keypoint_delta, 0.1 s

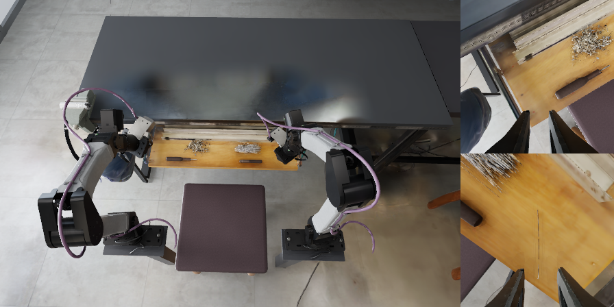R 197 929 465, -16 97 18, 77 1 64, 27. L -303 840 474, 29 83 48, 86 0 -52, 16. Camera 977, 0 89 46, 100 1 0

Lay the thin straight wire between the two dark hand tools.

R500500500503500503496500497 L500488498508497499501498505
